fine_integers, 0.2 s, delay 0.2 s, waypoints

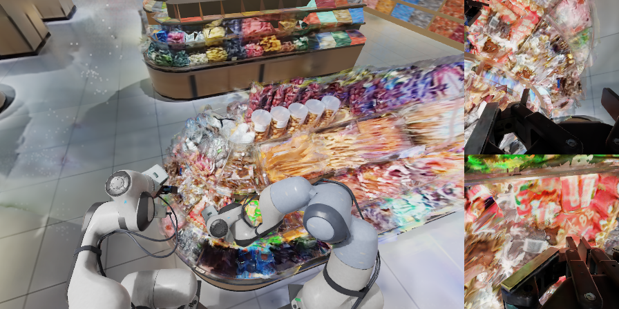R 336 170 137, 42 16 -89, -90 20 -39, 11. L 344 367 443, 45 -1 -89, -3 100 -3, 88. Camera -94 57 1214, 65 2 -76, 4 -100 0
33625,16987,13665,-17347,20639,-2116,1111,34392,36675,44333,-420,26725,-255,8800

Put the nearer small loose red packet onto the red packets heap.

33999,17840,12369,-17412,20575,-2127,1107,34394,36674,44334,-419,26724,-254,8800
